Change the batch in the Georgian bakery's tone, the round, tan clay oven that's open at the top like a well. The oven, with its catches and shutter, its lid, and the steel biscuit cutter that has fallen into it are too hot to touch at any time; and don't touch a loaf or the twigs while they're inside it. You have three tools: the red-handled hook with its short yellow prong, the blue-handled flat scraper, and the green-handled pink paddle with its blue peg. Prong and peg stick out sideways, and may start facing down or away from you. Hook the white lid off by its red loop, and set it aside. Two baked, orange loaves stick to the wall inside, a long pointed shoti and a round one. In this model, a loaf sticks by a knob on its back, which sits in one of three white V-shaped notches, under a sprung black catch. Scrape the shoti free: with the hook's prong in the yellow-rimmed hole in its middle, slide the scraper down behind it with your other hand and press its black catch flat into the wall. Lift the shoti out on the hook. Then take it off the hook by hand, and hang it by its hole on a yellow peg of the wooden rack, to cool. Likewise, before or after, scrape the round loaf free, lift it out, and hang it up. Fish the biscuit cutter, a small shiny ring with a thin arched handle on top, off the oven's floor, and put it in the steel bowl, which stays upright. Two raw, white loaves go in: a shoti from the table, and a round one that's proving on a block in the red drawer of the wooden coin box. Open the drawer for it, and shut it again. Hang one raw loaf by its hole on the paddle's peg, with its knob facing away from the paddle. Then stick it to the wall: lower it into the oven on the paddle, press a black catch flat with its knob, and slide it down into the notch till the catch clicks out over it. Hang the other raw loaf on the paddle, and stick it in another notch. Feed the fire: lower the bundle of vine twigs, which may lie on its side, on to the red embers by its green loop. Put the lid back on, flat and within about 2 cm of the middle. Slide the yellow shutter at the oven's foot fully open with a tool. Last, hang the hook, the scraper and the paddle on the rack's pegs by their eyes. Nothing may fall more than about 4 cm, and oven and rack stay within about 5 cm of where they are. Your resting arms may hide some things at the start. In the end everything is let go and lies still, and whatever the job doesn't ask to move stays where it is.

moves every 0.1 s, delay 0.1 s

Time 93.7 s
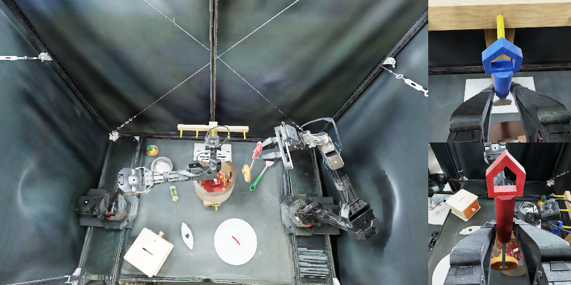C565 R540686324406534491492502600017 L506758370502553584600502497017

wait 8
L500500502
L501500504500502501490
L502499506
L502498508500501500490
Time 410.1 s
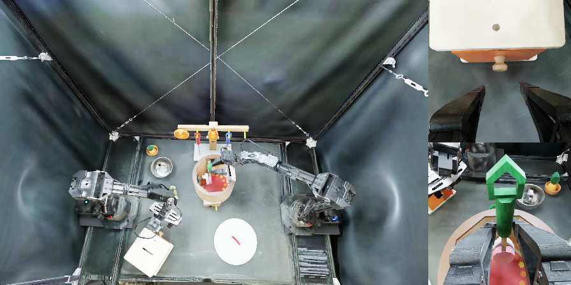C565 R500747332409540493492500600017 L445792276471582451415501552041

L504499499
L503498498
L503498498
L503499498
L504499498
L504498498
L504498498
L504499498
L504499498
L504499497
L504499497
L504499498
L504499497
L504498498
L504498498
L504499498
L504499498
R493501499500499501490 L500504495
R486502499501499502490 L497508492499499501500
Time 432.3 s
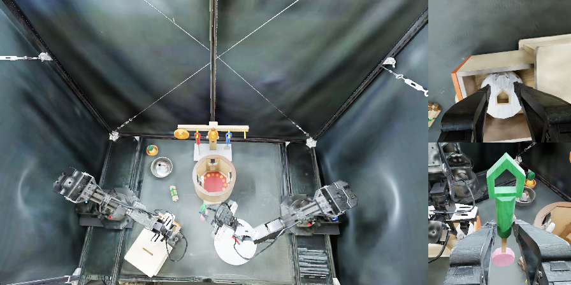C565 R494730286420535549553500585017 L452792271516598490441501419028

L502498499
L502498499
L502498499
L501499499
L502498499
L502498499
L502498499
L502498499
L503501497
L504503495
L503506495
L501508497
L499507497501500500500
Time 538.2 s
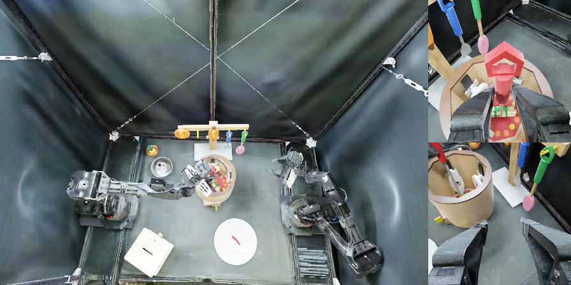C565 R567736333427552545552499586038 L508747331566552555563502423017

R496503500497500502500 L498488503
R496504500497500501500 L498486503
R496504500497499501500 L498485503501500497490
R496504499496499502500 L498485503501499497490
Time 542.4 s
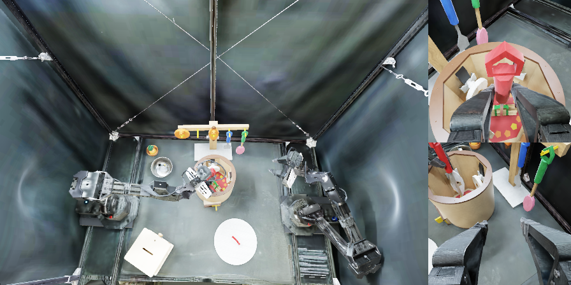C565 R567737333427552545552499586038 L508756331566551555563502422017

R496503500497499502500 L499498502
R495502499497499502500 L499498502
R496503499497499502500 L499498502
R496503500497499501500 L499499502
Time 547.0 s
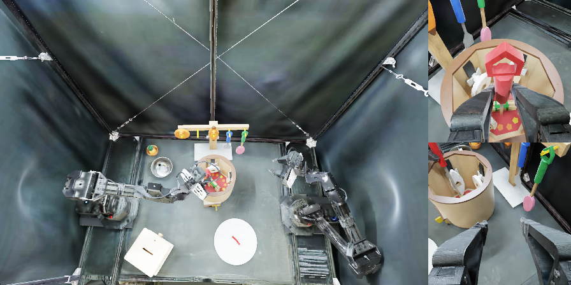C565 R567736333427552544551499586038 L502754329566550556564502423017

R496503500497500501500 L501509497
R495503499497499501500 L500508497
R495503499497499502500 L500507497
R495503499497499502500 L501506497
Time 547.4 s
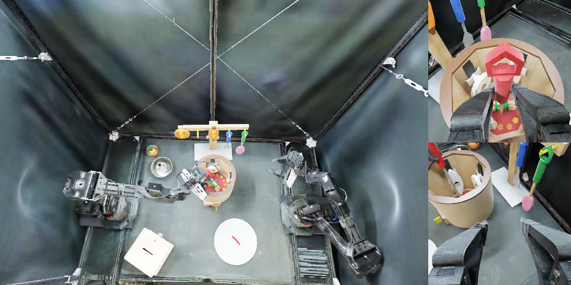C565 R568736333427552545552499585038 L502754329566550556564502423017

R496503499497499502500 L500507497
R496503499497499501500 L500507497
R496503499497499501500 L500507497
R496503499497499501500 L501506497
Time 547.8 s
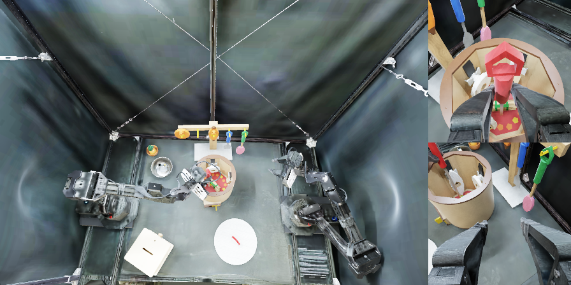C565 R567736333427552545552498586038 L502754329566550556564502423017

R495503499496499502500 L500507497
R495503499496499502500 L500506497
R496503500497499502500 L500506497
R496503500497499501500 L500506497
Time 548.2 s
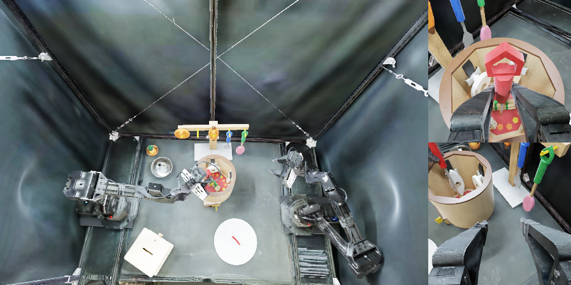C565 R567736333427551545551499586038 L503754329566551556564502423017

R496504500496500501500 L500504497
R496504500496500501500 L500506497
R496503500497500502500 L500504497
R495503499497499502500 L500503498
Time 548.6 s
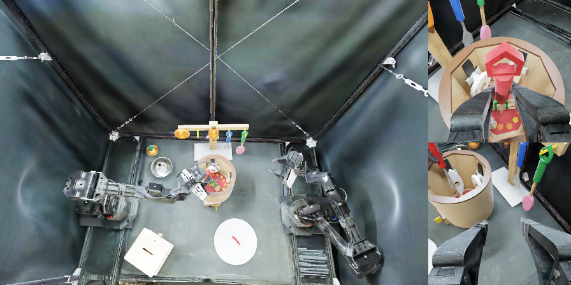C565 R568736334427552545552499585038 L503755329565551556564502423017

R495503499497499502500 L500503498
R495503499497499502500 L500503498
R495503499497499501500 L500503498
R495503499497499502500 L500503498
R496503499497499502500 L500503498
R496503499497499502500 L500503498
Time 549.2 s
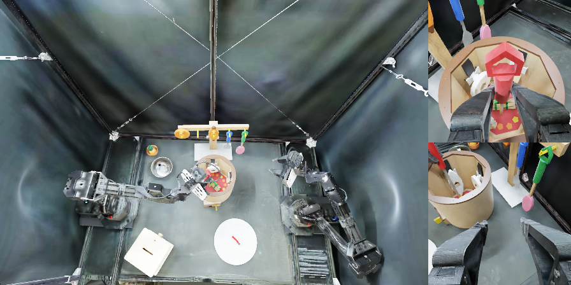C565 R567736333427551545552499585038 L503755329565551556564502423017

R496504499496499501500 L500503498
R496504499496499501500 L500502498
R496504500497499501500 L500502499
R496503500497500501500 L500502499
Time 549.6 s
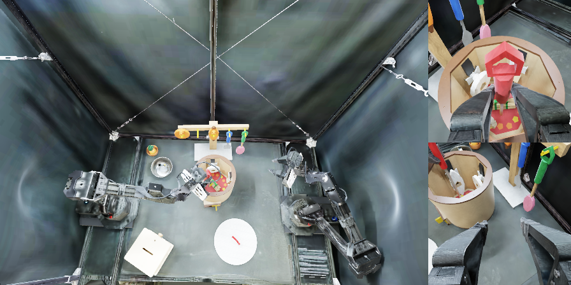C565 R567736333427552544551499586038 L503755329565551556564502423017

R496503500497500502500 L500502499
R496503500497499502500 L500502498
R496503499497499502500 L500501498
R496504499496499501500
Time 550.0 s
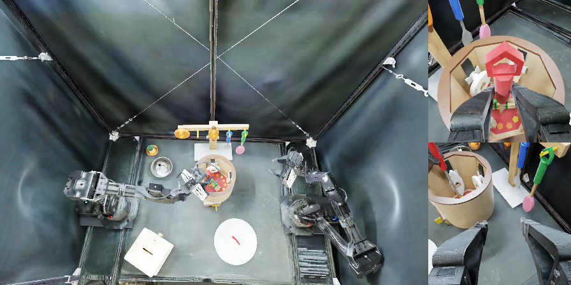C565 R567736333427551545552499586038 L503755329566551556564502423017

R496504500496500501500
R496504500496500501500
R496503500497499502500
R495503499497499502500
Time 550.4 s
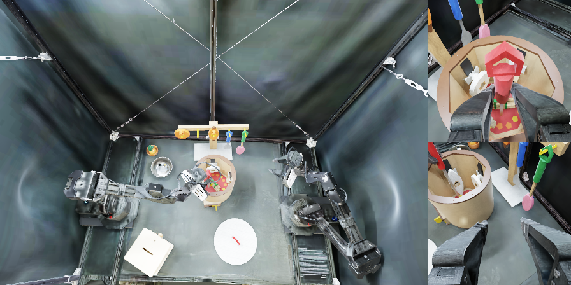C565 R567736333427552545552499585038 L503755329566551556564502423017

R495503499497499502500
R496504500497500501500
R496504500496500501500
R496504499496499502500
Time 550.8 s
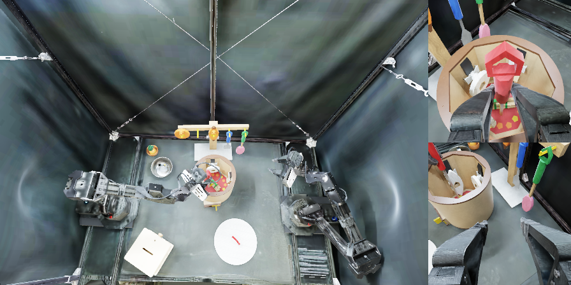C565 R568736334427552545552499585038 L503756329565551556564502423017

R495503499497499502500
R496503499497499502500
R496504500497499501500
R496504499496499501500
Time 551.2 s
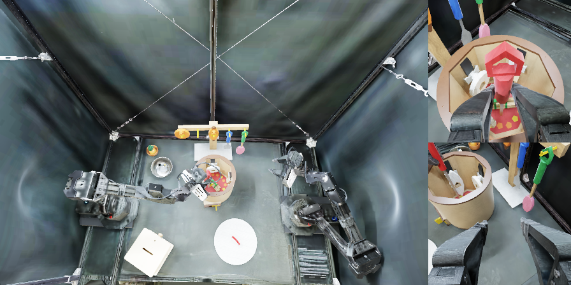C565 R567736333427551545552499586038 L503756329565551556564502423017

R496504500496500501500 L499488500
R496504500497499501500 L498475499500500498490
R496503500497499502500 L499463500500500497490
R496503500497499502500 L500458500500500496490
R496504499496500501500 L503454505500499497490
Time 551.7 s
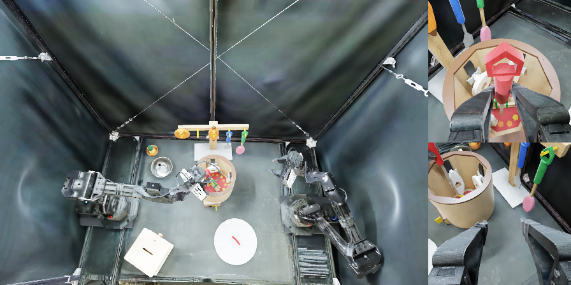C565 R567736333427551545551499586038 L502749328565552555563503423017

R496504500496500501500 L506451509500499497490
R496503500497499501500 L505445508499499497490
R495503499497499502500 L503439507499499497490
R495503499497499502500 L503440506
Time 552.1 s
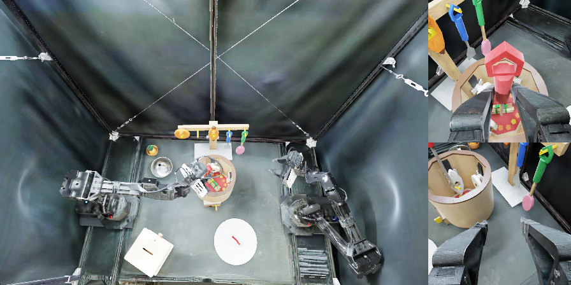C565 R568736333427552545552499585038 L504734329565552555563504422017

R495503499497499502500 L504442505500499498490
R495503500497499502500 L503447505
R495503499497499502500 L502451504
R496503499497499501500 L504462494
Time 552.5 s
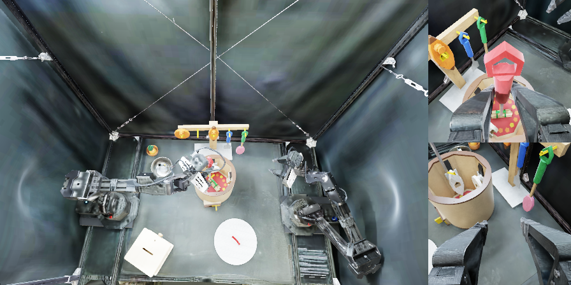C565 R567736333427551545552499585038 L505717329566551555563504422017

R496504499496499501500 L507472484500501499490
R496503499497499501500 L512481471
R495503500497499502500 L516486463500503498490
R495503500497499502500 L515489465500502497490
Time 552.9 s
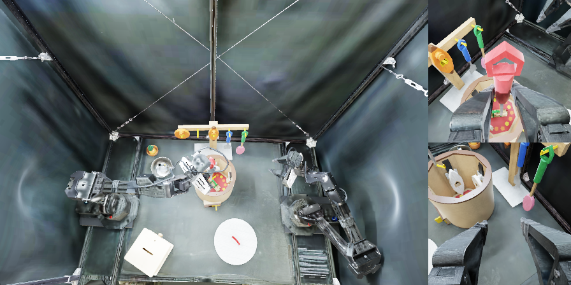C565 R567736333427552545552499586038 L508711321566552554562504422017

R495503499497499502500 L514491466500502497490
R496503500497500501500 L513492465500501497490
R496504500497500501500 L513493462500501496490
R496503499497499502500 L513498461500502497490
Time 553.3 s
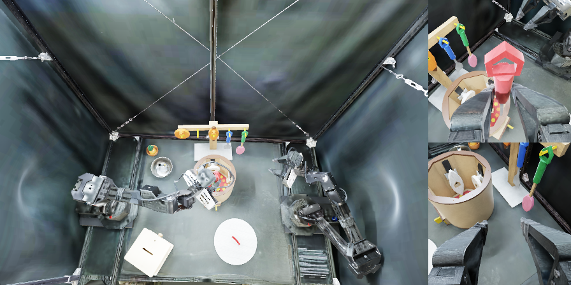C565 R568736334428552545552498585038 L512711308568551553561502421017

R495503499497499502500 L513502462
R495504499496499502500 L511502469
R496504499496499501500 L510507472
R496504499496499501500 L511511473500498498490
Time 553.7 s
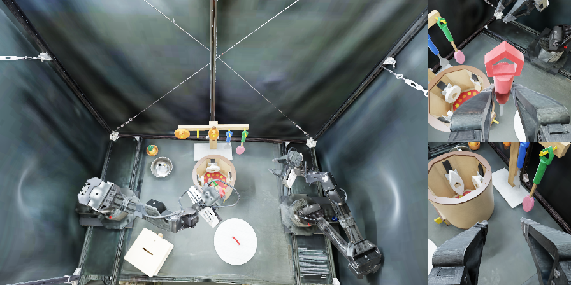C565 R567736333427551545552499586038 L515715295569551552559502420017

R496503500497500501500 L511515473
R496503500497500502500 L511517472500498499490
R496503500497499502500 L511518473
R495503499497499502500 L511519473500497499490
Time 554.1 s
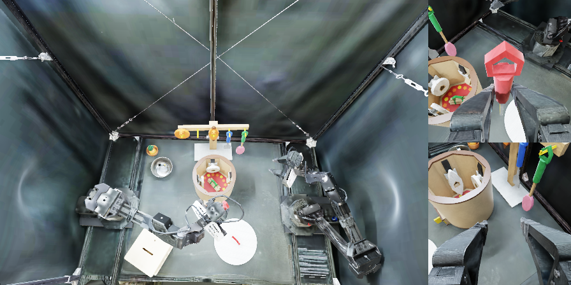C565 R567736333427551545552499586038 L519724285567552553561502421017

R496503499496499502500 L510518473500498498490
R496504499497499501500 L510518472500498498490
R496504500496500501500 L510518472500498497490
R496504500497500501500 L509518472500498497490
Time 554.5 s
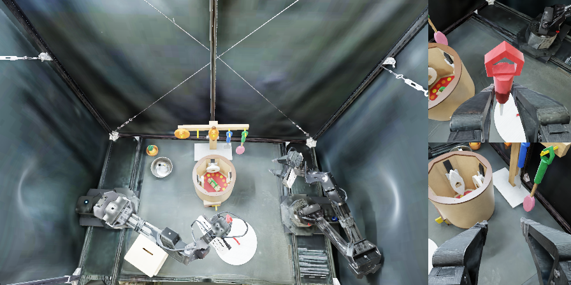C565 R567736333427552545552499585038 L522735274565553555564503423017

R496503500497499502500 L508517472500498497490
R495503499497499502500 L507518472
R496503499496499502500 L507518473499499497490
R496504499496499501500 L506518473499499497490
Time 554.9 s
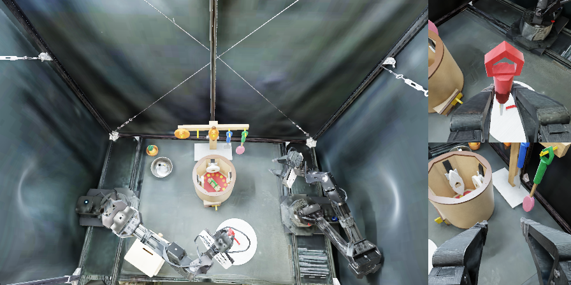C565 R567736333427551545552499586038 L524745264564552556565502424017

R496504500497500501500 L505517476
R496503500497500501500 L505516480500499497490
R495503500497499502500 L505512485500499497490
R495503499497499502500 L505506491500499497490
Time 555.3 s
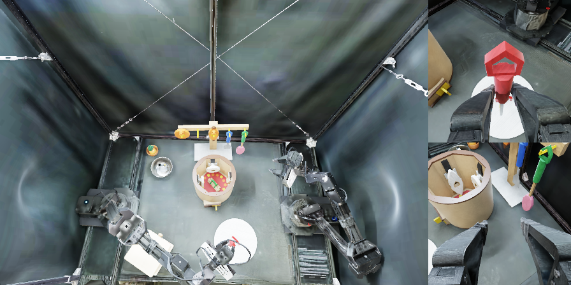C565 R567736334427552545552499585038 L525755256564552557565502424017

R496503499497499502500 L504503498
R496504499496499501500 L503501504500498498490
R496504499496499501500 L503501507
R496503500497499501500 L503501508
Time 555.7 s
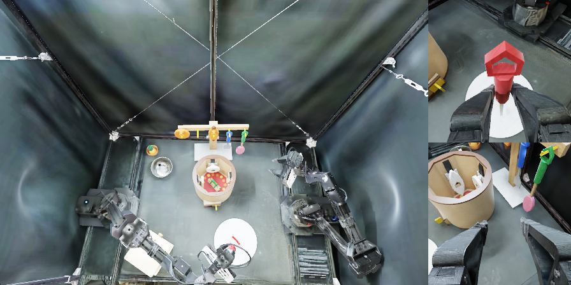C565 R567736333427552545552499586038 L526759254563552557566502425017

R496503500497500502500 L502501508
R496503500497500502500 L502501509501499499490
R496503500497500502500 L502499510
R496504499497499501500 L502496510
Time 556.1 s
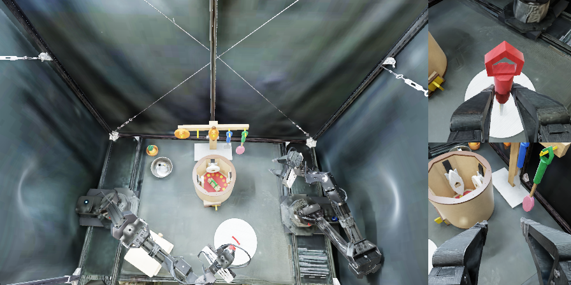C565 R567736333427551545552499586038 L526762255563552558566503425017

R496504499497499501500 L503493508
R496504499496499501500 L503490507
R496503499496499502500 L504488505500499497490
R496503499496499502500 L504487504499499497490
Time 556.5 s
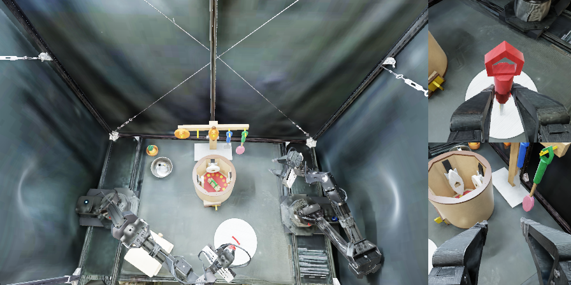C565 R567736333427552544551499586038 L526763255563552558566504425017

R496503501497500502500 L504487504499499497490
R496503500497500501500 L503488505499499497490
R496503500497500501500 L502488505
R496503499497499501500 L502488505
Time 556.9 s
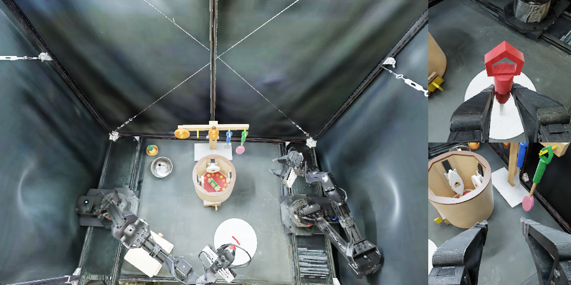C565 R568737334427552545552499585038 L526763255563552558566503425017

R495503500497499502500 L502488505
R495503500497499502500 L502488505
R495503499497499502500 L503488506
R496503499497499501500 L503488506
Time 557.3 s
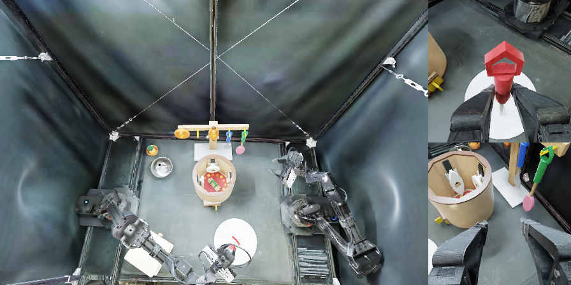C565 R567736333427552545552499585038 L526763255563552558566503425017

R496503499497499501500 L503488506
R496503500497499501500 L502489505
R495503499497499502500 L502488505
R495503499497499502500 L502489505
R496503500497499502500 L502489505
R496503500497499501500 L506483507499500497490
R496504500496500501500 L509478509498501495490
R496504500496500501500 L514483513499501496490
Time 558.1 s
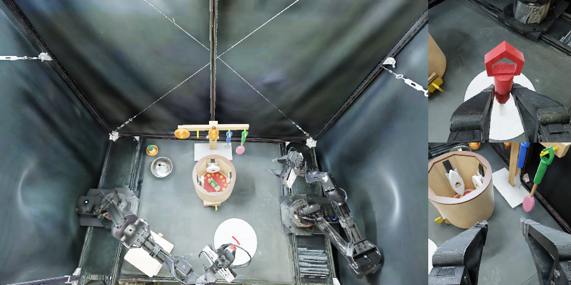C565 R568736333427552545552499585038 L527762255564551557566502425017

R495503500497499502500 L516490516
R495503500497499502500 L516492518499500499490
R495503499497499502500 L515495517
R496503499497499501500 L510490513
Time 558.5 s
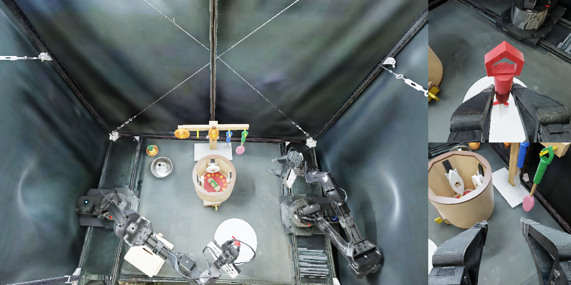C565 R567736333427552545552499586038 L532761259565551556565501424017

R496504499497499501500 L505485510499498499490
R496503500497499502500 L503479506
R495503499497499502500 L501477504
R496504499496499501500 L501474504
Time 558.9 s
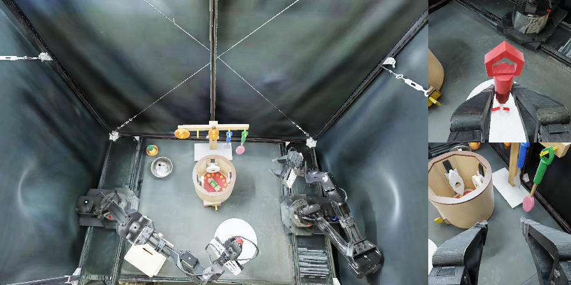C565 R567736333427551545551499586038 L533757260564551557566501424017

R496504499496500501500 L501473504
R496504499496500501500 L501468504
R496503500497499502500 L500465504
R495502500497499502500 L500473504
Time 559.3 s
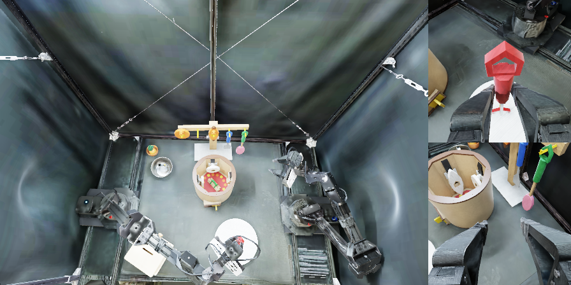C565 R567736333427552545552499585038 L533750261564552557566502425017

R496503499497499502500 L500483504
R496503500497500501500 L500491503500501499490
R496503500496500501500 L500496502
R496503500497499502500 L500495503
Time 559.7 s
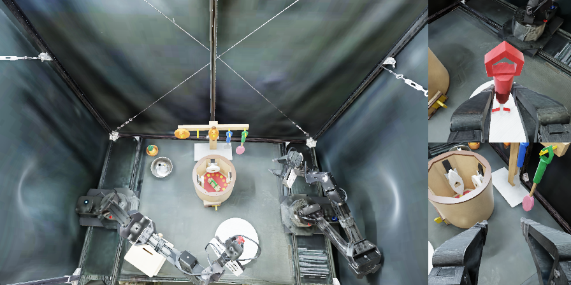C565 R568737334428552545552499585038 L533749260564552557565502424017

R495502499497499502500 L500491504
R495503499497499502500 L500488504
R496503499497499501500 L499488504
R496503500497499502500 L499488504
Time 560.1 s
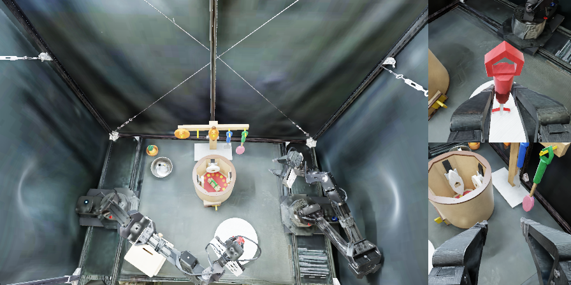C565 R567736333427552545552499585038 L533750260564552557565503424017

R496503499497499502500 L499488504
R496503500496500502500 L499488505
R496504500496500501500 L499488504
R496504500496500501500 L500489504
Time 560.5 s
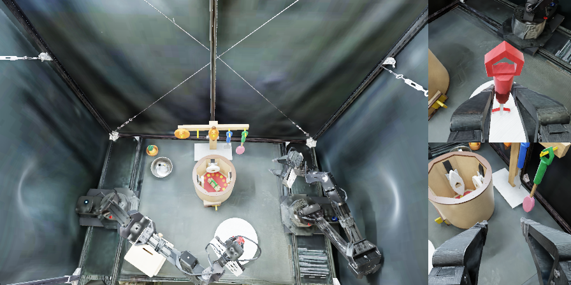C565 R567736333427552545552499585038 L533750260564552557565503424017

R496503499497499501500 L499489504
R495503499497499502500 L499489503
R495503499497499502500 L499488503
R495503499497499502500 L500488503
R495503499497499501500 L500488504
R495503499497499501500 L499488503
R495503499497499501500 L497471507499502496490
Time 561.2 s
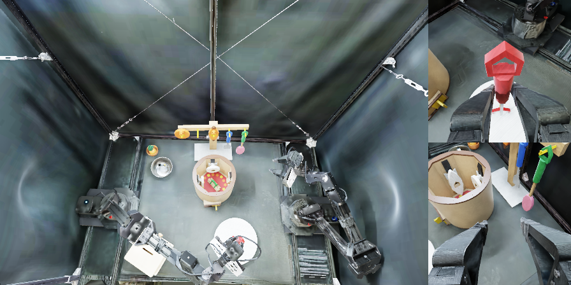C565 R568737334427552545552499585038 L533750260564552557565503424017

R495503499497499502500 L495453511498504495490
R496502500497499502500 L493438518498507495490
R495502499497499502500 L491435524499508496490
R496503499496499502500 L488433527500511497490
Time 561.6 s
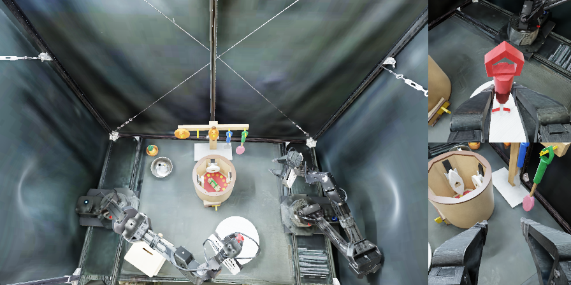C565 R567736333427552545552499586038 L532736263570550551559501419017

R496503500497499501500 L486431526500513498490
R496503500497499502500 L481431520499515498490
R496503500497500501500 L478433516499515497490
R496503500497500501500 L479435514499517497490
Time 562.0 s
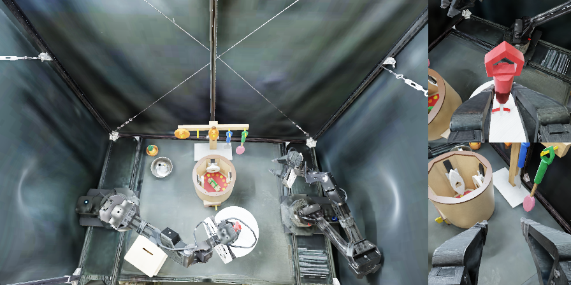C565 R567736333427552545552499586038 L527715270578550539544502410017

R496503500497499502500 L481438516499517497490
R495503499497499502500 L488449525499515497490
R496503499496499502500 L494456533498512496490
R496504500496500501500 L498470540498508497490
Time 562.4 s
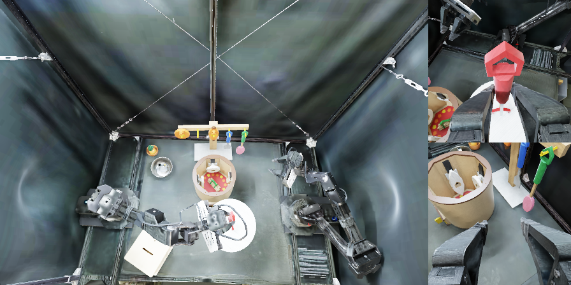C565 R567736333427551545552499586038 L522699277584549524526503403017

R496504500497500501500 L498479544498506497490
R496503500497499502500 L498486531499504498490
R495503499497499502500 L497492531
R495503499496499502500 L495495532
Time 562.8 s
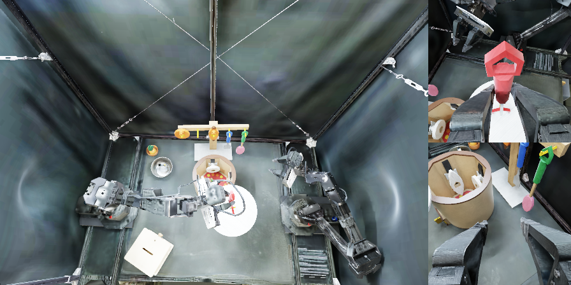C565 R567736333427551545552499586038 L523695290585549520521502402017

R496504499496499501500 L494495536
R496504500496499501500 L491495543
R496503500497500501500 L488496542
R496503500497500502500 L487496541500499498490
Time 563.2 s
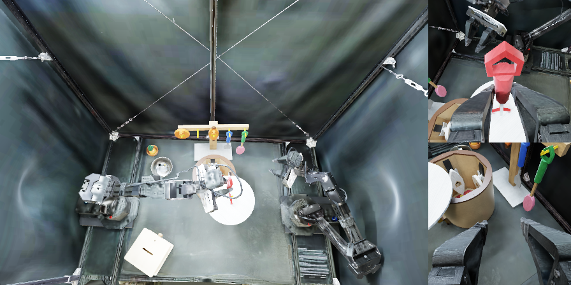C565 R568737333427552545552499586038 L521695303585549519521502402017

R495503500497499502500 L484497539
R495503499497499502500 L482497537
R495503499497499502500 L480497537500499499490
R496503499497499501500 L480497535
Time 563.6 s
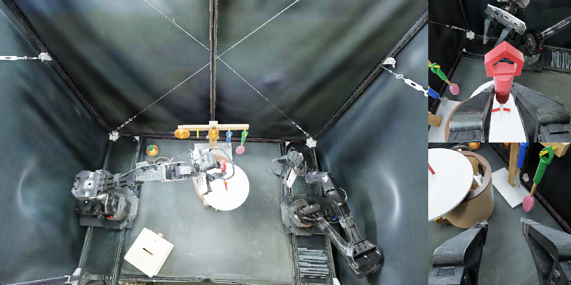C565 R567736333427552545552499585038 L515695317585549521523503403017

R496504499497499501500 L483497529
R496504499497499501500 L486497523499499498490
R496503499497499501500 L489498518
R496503499496499502500 L491498514
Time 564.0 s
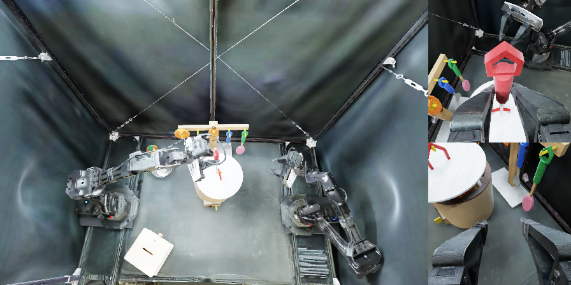C565 R567736334427552545552499585038 L510695327584548523524503403017

R496503499496499502500 L494498512
R496503500497500502500 L495498511500499499490
R496503500497500501500 L496498509
R496503500497499501500 L496498508
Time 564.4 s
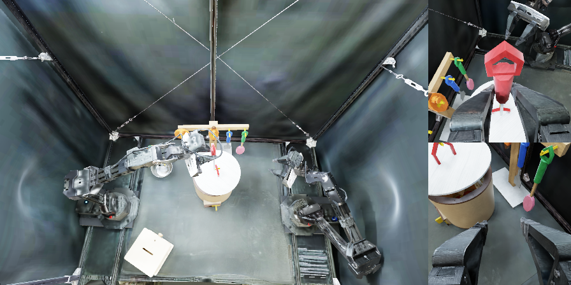C565 R568736334427552545552499585038 L508695330584548523525503403017

R495503499497499501500 L496499508
R495503499497499502500 L497499509
R495503500497499502500 L499498505
R495503499497499502500 L500498503
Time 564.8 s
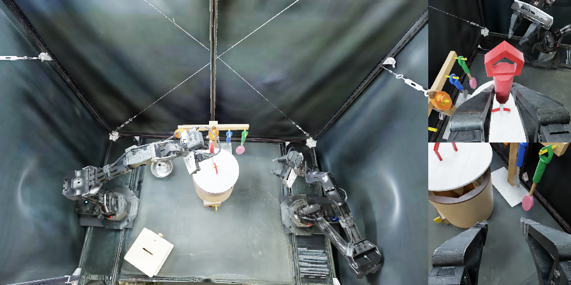C565 R567736334427552545552499585038 L506695333584549524525503403017

R495503499497499502500 L500498501
R496503499497499501500 L501497500
R496503499497499501500 L501498500
R496503499497499501500 L501497500
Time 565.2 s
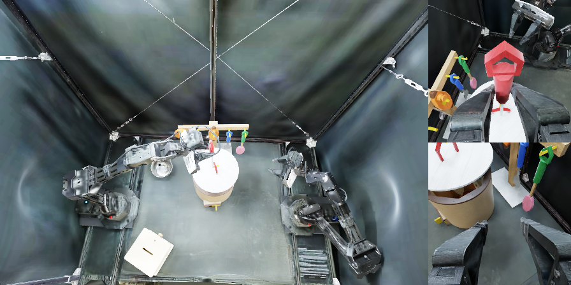C565 R567736334427552545552499585038 L506695333584549524525503403017

R495503499497499502500 L502498500
R495503499497499502500 L502498500
R495503499497499502500 L501497500
R496503499497499501500 L501498500
R496504499497499501500 L501498501
R496504500497499501500 L501498501
R496504500497499501500 L501498501
R497504500497499501500 L501498500
